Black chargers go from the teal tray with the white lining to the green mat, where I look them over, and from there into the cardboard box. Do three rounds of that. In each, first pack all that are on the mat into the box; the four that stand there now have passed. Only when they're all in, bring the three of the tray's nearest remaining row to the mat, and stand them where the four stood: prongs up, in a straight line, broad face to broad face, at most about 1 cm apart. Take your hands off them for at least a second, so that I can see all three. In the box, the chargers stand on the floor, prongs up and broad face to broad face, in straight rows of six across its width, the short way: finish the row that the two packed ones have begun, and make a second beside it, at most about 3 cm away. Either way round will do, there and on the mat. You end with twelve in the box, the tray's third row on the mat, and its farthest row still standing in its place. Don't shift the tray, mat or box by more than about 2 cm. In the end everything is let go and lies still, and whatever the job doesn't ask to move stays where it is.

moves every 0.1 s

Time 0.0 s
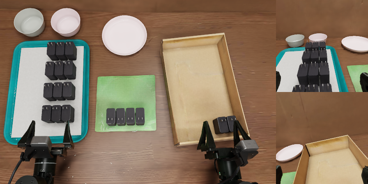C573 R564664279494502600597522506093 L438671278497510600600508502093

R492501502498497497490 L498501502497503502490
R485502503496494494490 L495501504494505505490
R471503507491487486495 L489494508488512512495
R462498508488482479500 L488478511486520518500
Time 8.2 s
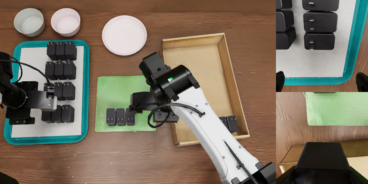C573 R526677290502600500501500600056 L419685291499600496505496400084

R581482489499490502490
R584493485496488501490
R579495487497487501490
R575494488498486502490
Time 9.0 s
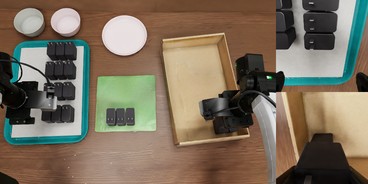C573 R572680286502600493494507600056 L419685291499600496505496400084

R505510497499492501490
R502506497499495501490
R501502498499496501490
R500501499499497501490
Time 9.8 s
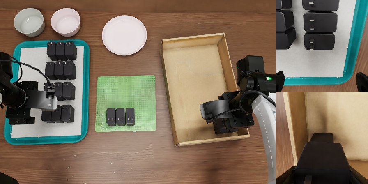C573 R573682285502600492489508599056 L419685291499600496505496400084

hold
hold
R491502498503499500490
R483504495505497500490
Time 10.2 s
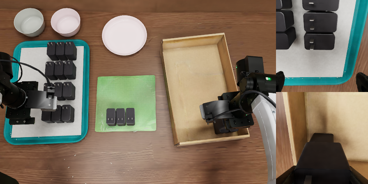C573 R573684285502600492488508599056 L419685291499600496505496400084

R481528491502498500490
R481545491500499500490
R492551492498502501490
R500549492497504501490
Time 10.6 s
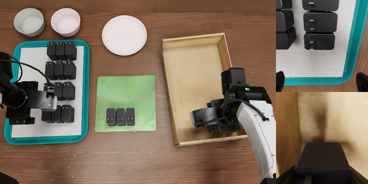C573 R569699284502600494484506599056 L419685291499600496505496400084

R502535494497504501490
R502521494498504501490
R501509497499503501490
R499503499
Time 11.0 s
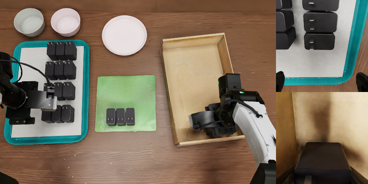C573 R570706283502600492486508599056 L419685291499600496505496400084

R498501499
R498501499
R498501499
R498501499
R498501499
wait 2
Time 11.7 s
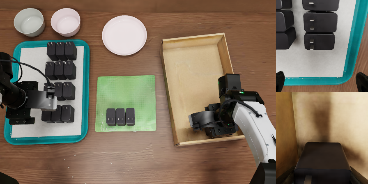C573 R570706282501600492487508599056 L419685291499600496505496400084

R499493505503501500514
R500486511506501499508
R499476511507500499500
R497467512507499499500
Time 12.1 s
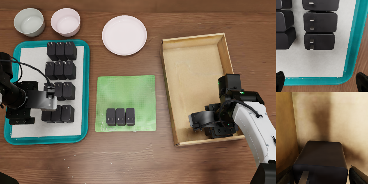C573 R570706282501600492488508599063 L419685291499600496505496400084

R492446512508498500500
R487432512509497500500
R461445514508498500500
R438465515506499500500
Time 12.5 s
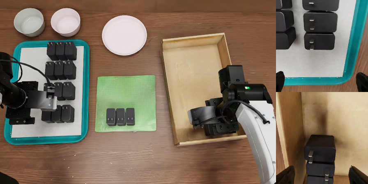C573 R566691283501600494487506599063 L419685291499600496505496400084

R421484512504503501520
R417493511504507502520
R416495510504509502510
R416493509504510502500
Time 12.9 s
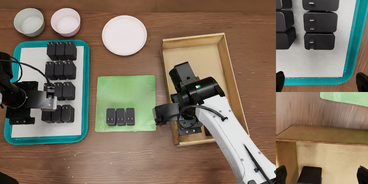C573 R536689286501600496485504599082 L419685291499600496505496400084

R416492509505511502500
R417492507504511502500
R421494507504510502500
R426495506503509501500
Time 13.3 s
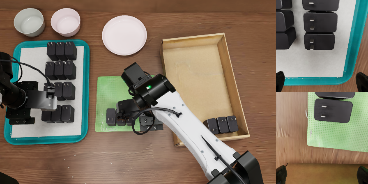C573 R509689289500600499491501600082 L419685291499600496505496400084

R440502506503507501500
R451509507504506502500
R477514506503505500500
R494516506501505499500
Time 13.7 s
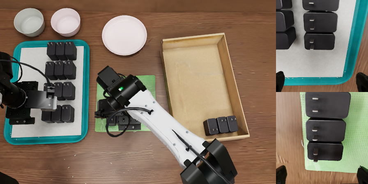C573 R496694290499600499496501600082 L419685291499600496505496400084

R502509505501503498500
R504507502
R503505501
R503504501
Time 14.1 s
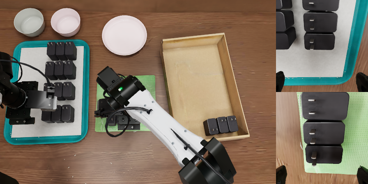C573 R496695290499600499498501600082 L419685291499600496505496400084

R502503502
R502503502
R502503502
R502502502
R502502502
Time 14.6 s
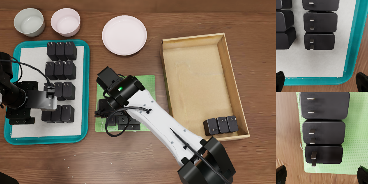C573 R497695290500600499498501600082 L419685291499600496505496400084

R501501501
R501501501
hold
hold
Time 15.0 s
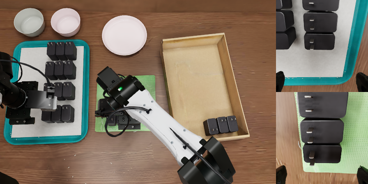C573 R497696290501600500498500600082 L419685291499600496505496400084

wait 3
R500507499
R501514499
R502523498
R502528498
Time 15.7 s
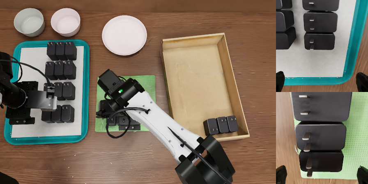C573 R497701291500600501498499600082 L419685291499600496505496400084

R502523498
R502516498
R501506499
hold
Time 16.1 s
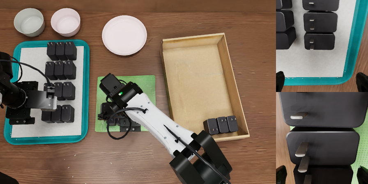C573 R497707290501600500498500600082 L419685291499600496505496400084

hold
R499498500
R499498501
R499498501
R499498501
R499498501
R499498501
R499498501
hold
R499498501
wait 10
R499498501
hold
hold
hold
R497494501501500502460
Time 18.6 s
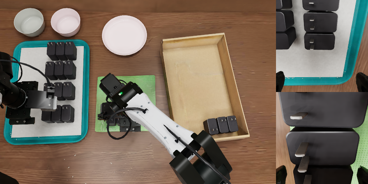C573 R497707290501600500498500600072 L419685291499600496505496400084

R493488502503499503460
R494489501502499503479
R495489501502499502486
R496490501502500502486
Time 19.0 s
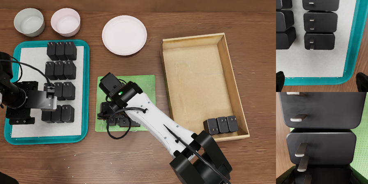C573 R497706291501600501498499600056 L419685291499600496505496400084

R495491501502500502486
R500479503503500503490
R504467505503501503490
R513446503503500504490
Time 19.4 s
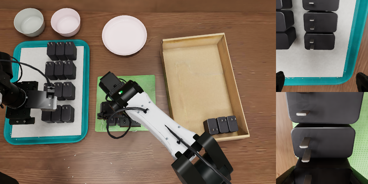C573 R498703290502600500499500600056 L419685291499600496505496400083

R521430503504500504490
R540429498503498504490
R554437493501495503490
R569459489499493502490
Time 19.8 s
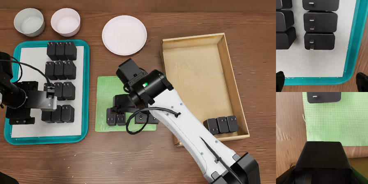C573 R510683290500600501501499600056 L419685291499600496505496400083

R577480486498491501490
R582498482495490499490
R583505480494489499490
R579506482495488499490
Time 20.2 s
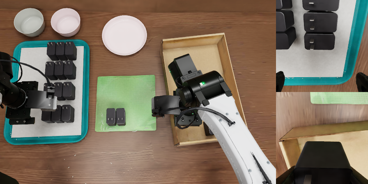C573 R537677288501600500500500600056 L419685291499600496505496400083

R574506484496488500490
R559511485497488500490
R547518486497489500490
R527526488495490500490
